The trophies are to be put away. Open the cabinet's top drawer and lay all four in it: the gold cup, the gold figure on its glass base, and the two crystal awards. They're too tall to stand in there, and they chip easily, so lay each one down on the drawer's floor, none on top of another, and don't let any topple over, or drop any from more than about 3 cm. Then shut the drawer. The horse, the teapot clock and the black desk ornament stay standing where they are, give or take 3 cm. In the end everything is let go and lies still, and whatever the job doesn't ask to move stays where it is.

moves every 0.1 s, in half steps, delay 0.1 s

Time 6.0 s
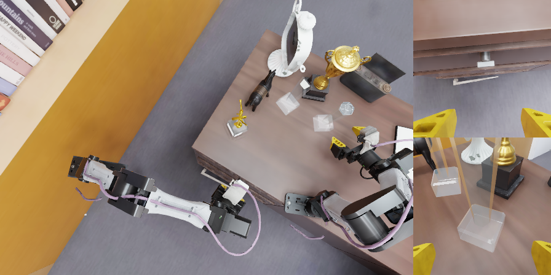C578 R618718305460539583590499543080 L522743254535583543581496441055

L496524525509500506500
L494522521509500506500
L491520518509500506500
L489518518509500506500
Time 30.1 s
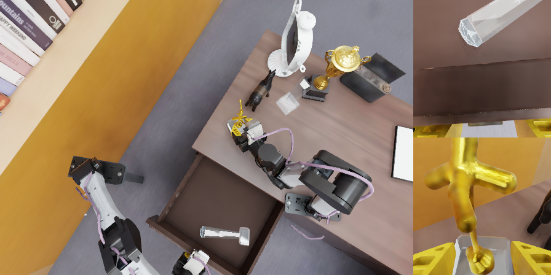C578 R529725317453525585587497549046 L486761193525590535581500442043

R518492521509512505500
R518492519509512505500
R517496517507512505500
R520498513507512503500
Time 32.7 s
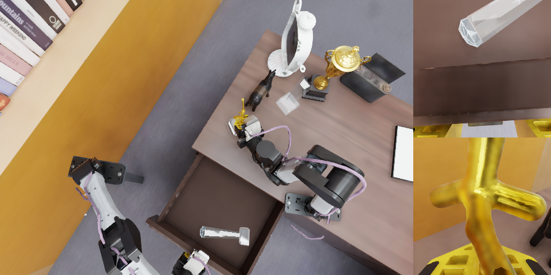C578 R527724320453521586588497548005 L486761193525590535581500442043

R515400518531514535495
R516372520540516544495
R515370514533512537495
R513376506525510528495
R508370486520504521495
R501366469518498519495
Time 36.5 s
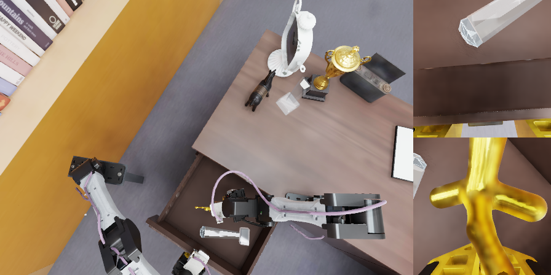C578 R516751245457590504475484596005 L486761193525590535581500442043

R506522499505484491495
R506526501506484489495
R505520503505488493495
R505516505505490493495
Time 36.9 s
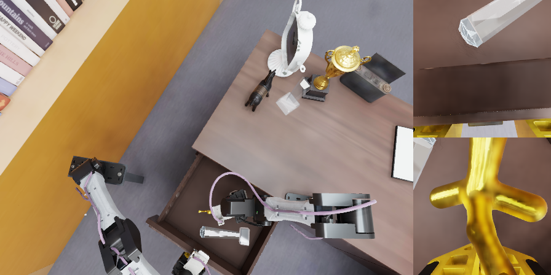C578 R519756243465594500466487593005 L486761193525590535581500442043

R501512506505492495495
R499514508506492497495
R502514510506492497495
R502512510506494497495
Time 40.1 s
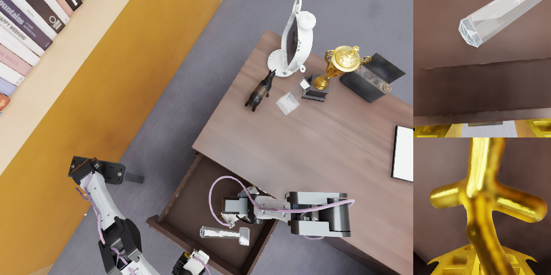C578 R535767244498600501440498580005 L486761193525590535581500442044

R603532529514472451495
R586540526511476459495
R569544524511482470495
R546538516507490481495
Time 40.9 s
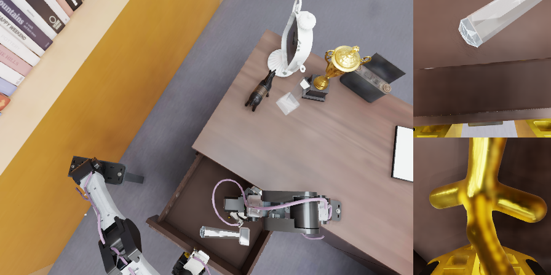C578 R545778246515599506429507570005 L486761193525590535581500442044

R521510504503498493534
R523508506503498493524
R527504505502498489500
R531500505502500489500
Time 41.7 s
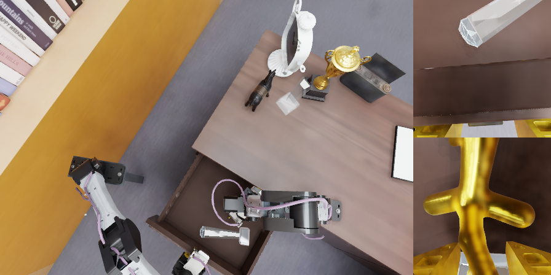C578 R544779247513599506429506570037 L486761193525590535581500442044

R517412491500502486500
R518412485500504488500
R522416476500506488500
R531416478500512490500
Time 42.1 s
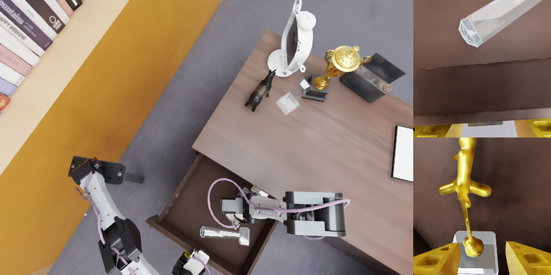C578 R538766246510599506429503570037 L486761193525590535581500442044

R532414486501518494500
R535414502500526498508
R534414510500530502508
R539418524499534504511
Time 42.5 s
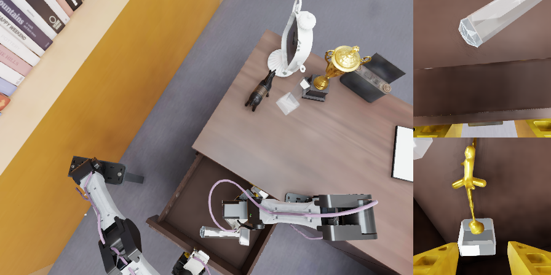C578 R536751244503600506433498574043 L486761193525590535581500442044

R542422533499538506507
R548430544497542509511
R553440550497542509508
R559452557495544509512
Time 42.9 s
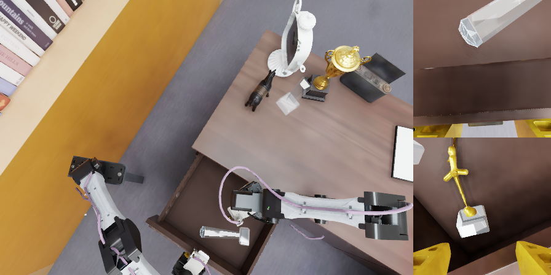C578 R538739250493600506446491584054 L486761193525590535581500442044

R565466558495544509508
R571476557494542509511
R572484552494540509508
R568488551494538511505
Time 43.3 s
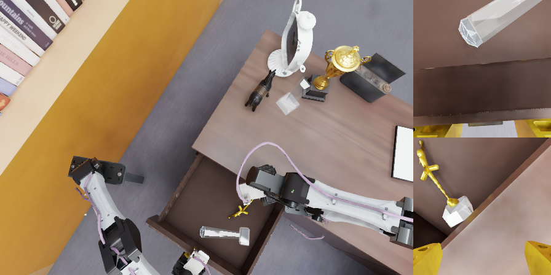C578 R544728264481598510475485596071 L486761193525590535581500442044

R564490550494536513500
R561492548493534516500
R559492546493534517500
R557494545493534519500
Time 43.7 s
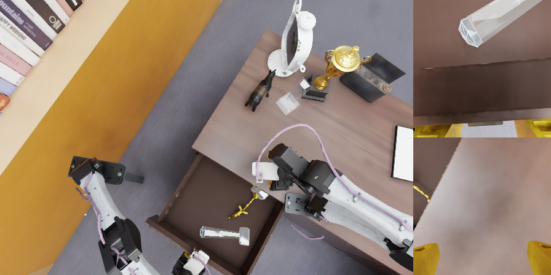C578 R554723276473595517501483599073 L486761193525590535581500442044

R552494544496532521500
R550494544496532525500
R546492545499532527500
R543490547501532530500
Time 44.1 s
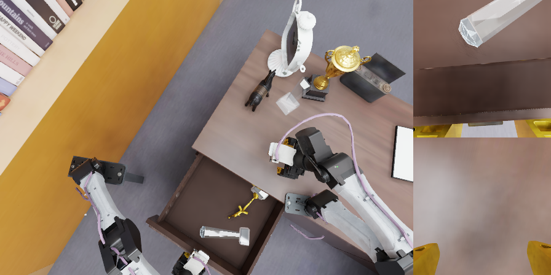C578 R564720287468591525527484595073 L486761193525590535581500442044

R539486548503530530500
R539484550506530532500
R538484552506530533500
R539480558510530535500
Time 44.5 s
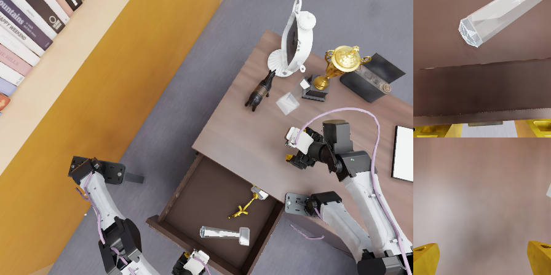C578 R572717295463587534547486587073 L486761193525590535581500442044

R535474563514528536500
R536468567516528536500
R537466571519528537500
R536468575523528539500
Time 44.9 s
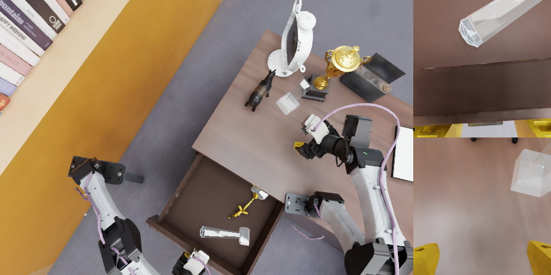C578 R583715305458578547567491574073 L486761193525590535581500442044

R532470578525526540500
R516476558522518531500
R507490554522514533500
R500500547522510531500
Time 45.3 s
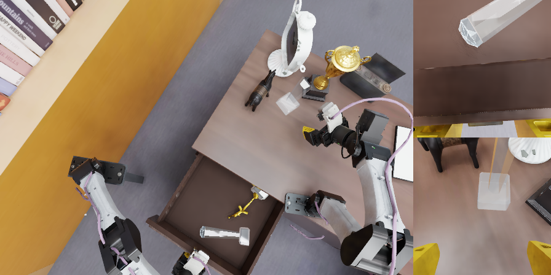C578 R589711315456567560577494563073 L486761193525590535581500442044

R501508542517510529500
R497508539519508527500
R492502534520504523500
R491504528520504521500
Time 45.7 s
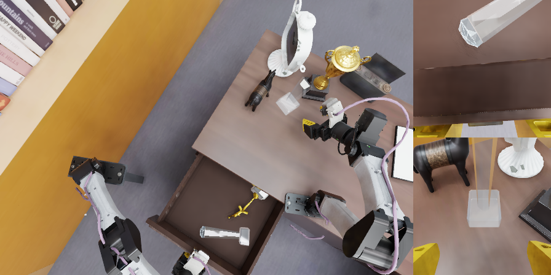C578 R590712321453556568581498558073 L486761193525590535581500442044

R492502522515502516500
R489502518515500514500
R486504515514500512500
R486510511512498512500
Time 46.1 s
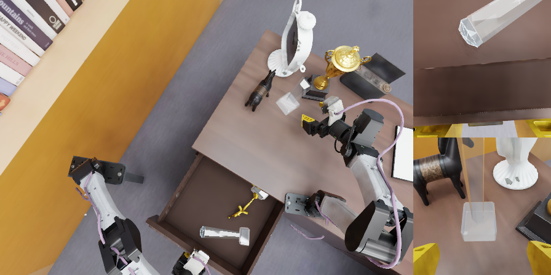C578 R590713325451546574583498556073 L486761193525590535581500442044

R483512507510498512500
R481508507510496510500
R482504501508496509500
R486504498503498508500
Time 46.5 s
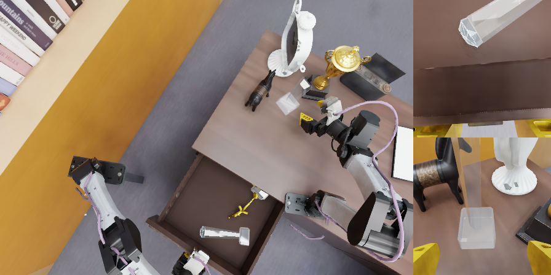C578 R589714327450541576583498556073 L486761193525590535581500442044

R489504496501498506500
R489508494499498506500
R488510492497498507500
R488512490497498507500
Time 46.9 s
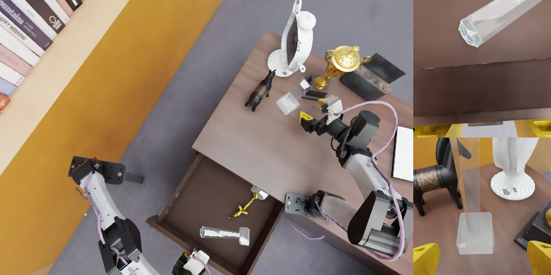C578 R589713328450539577583496556073 L486761193525590535581500442044

R488514490495496507500
R488514490495496505500
R488514490495496505500
R488514490497498505500
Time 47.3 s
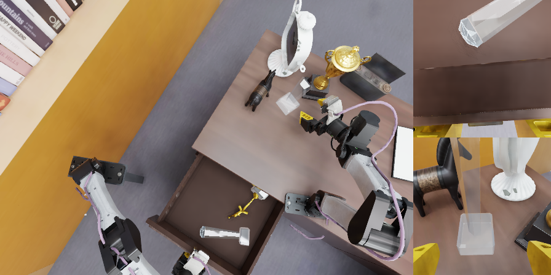C578 R589713328449538577583497556073 L486761193525590535581500442044

R488514490495498505500
R488514490495498505500
R490514490495498505500
R483522497499498508500
R476528502504496511500
R467536508507496517500
R466532512513496518500
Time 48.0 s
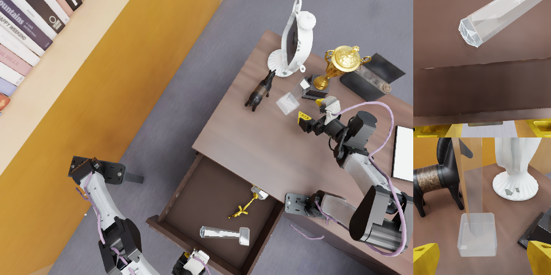C578 R587716329448537577583499556073 L486761193525590535581500442044

R465520520520498519500
R466508524524498518500
R463500531527498518500
R465494533527500516500
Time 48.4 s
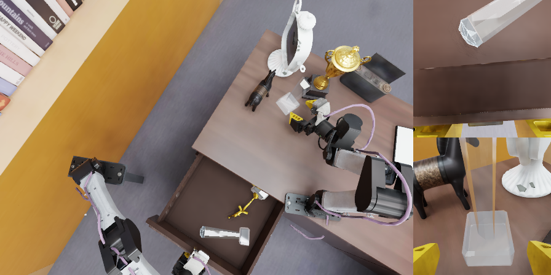C578 R582724331444530577581504558073 L486761193525590535581500442044

R474488527524502512500
R482480525522504508500
R488476526519506505500
R488484526513506504500
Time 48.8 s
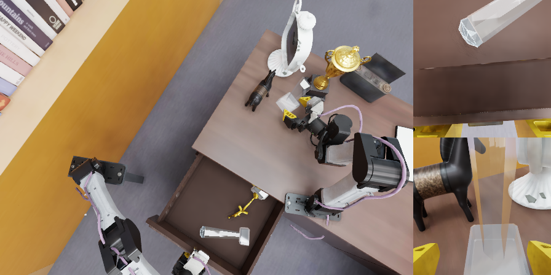C578 R578726335441521578580504560073 L486761193525590535581500442044

R490490522509506505500
R493498517505506503500
R493502516503504504500
R492502514
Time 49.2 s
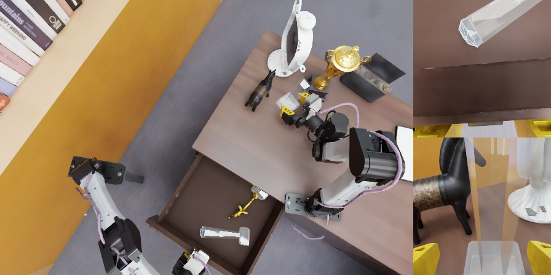C578 R576724339441517579580501560073 L486761193525590535581500442044

R492504512
R492506510
R493506507
R496504503
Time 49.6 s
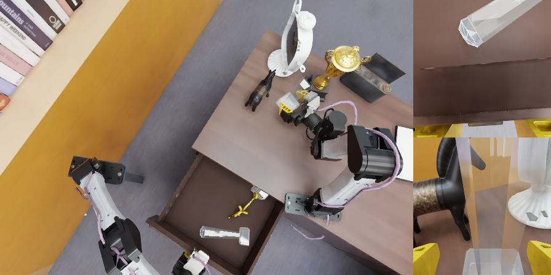C578 R575724341441516579580501560073 L486761193525590535581500442044

R498504500499504504460
R500504500499504504460
R500504500498504502460
R500504498498504502465
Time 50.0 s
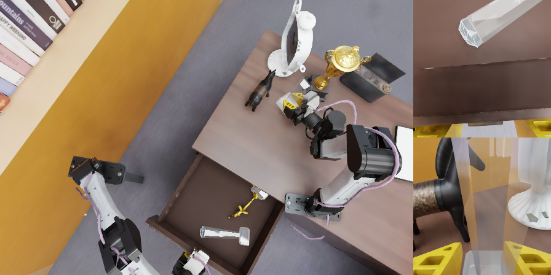C578 R574724341441515579580501560034 L486761193525590535581500442044

R497504496498502502474
R495504497498502502482
R497504496498502502482
R497504496498502502482
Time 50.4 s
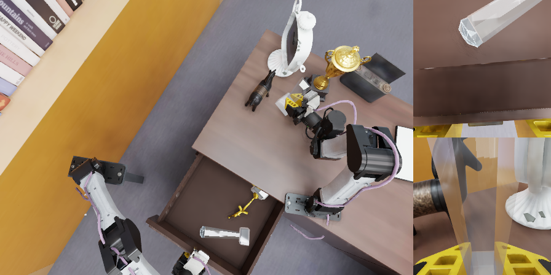C578 R575724341442516580581501558019 L486761193525590535581500442044

R495504497
R497504496
R497504496
R495504497
R497504496
R497504496
R495504497
R495504497
R497504496
R497504496
R495504495
R495504497
R497504496
R496478501513500502490
R495450505525500502490
R493428507535498500490
R494406509545498500490
R494404503536498500490
R496402499526498499490
R487382484528494497490
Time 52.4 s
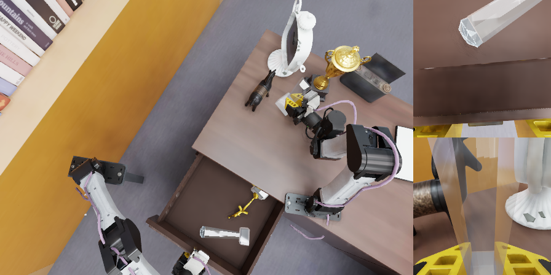C578 R575724341442515580581501558019 L486761193525590535581500442044

R481364471532492494490
R462370458536484488490
R442390449536478484490
R427416444531474480490
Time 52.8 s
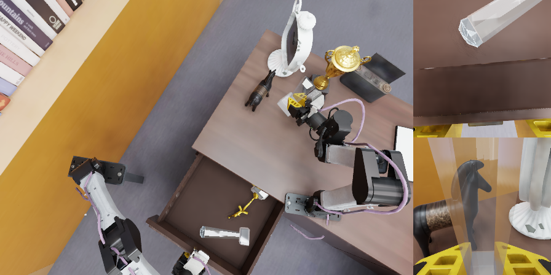C578 R574714338442516579581500559019 L486761193525590535581500442044

R423434442529472481490
R425440444529472481490
R430436449533474480490
R432434451535474482490
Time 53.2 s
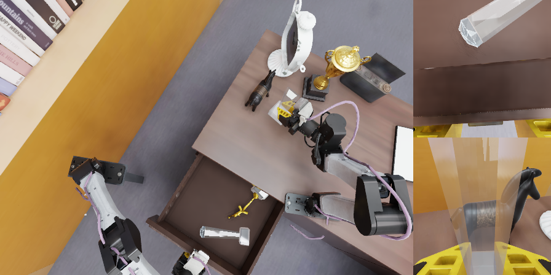C578 R561711327431522569569492572019 L486761193525590535581500442044

R433432453535474482490
R433434453536474484490
R431436455534476486490
R432434457536476486490
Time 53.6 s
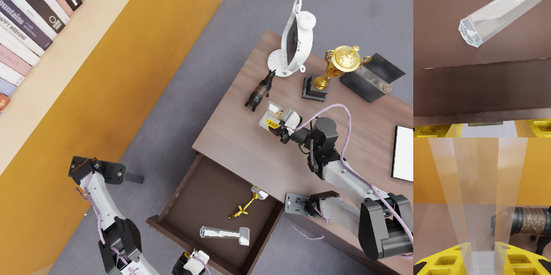C578 R551710318425528559558485580019 L486761193525590535581500442044

R432432459536476488490
R433426463537476489490
R431418467537476493490
R430408470540476495490
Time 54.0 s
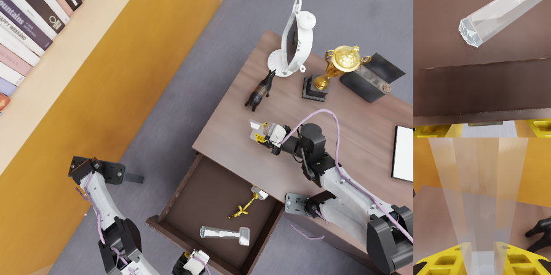C578 R540714305420540545540479589019 L486761193525590535581500442044

R426402472540476499490
R426400470541476501490
R426402470539476503490
R427404468535476504490
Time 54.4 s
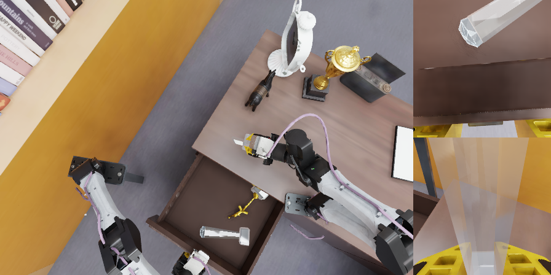C578 R530714295419549533523474594019 L486761193525590535581500442044

R425404468535478504490
R423406467534478506490
R421408465532478507490
R423416465530478507490
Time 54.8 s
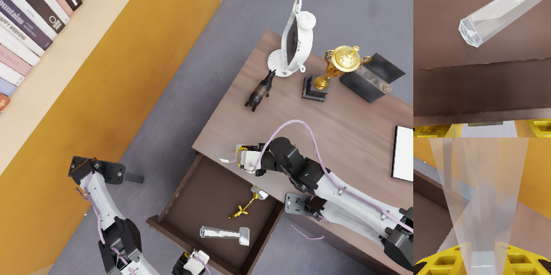C578 R522714284421557523505469595019 L486761193525590535581500442044

R422424463527478505490
R422434463525478504490
R420438461523478504490
R420446463523478504490
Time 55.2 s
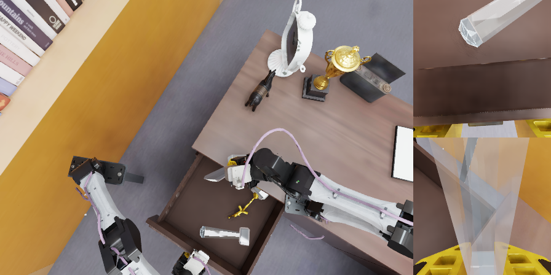C578 R515715273426567513486467593019 L486761193525590535581500442044

R420452463523478504490
R422464463521480502490
R425472465521480502490
R427482466518480501490
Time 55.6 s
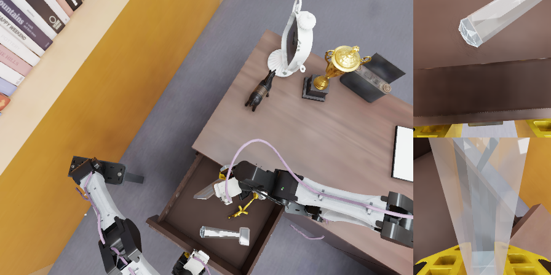C578 R509720263436576505468468589019 L486761193525590535581500442044

R430490470518480501490
R433498475518480501490
R435506477516478499490
R440514480516478497490
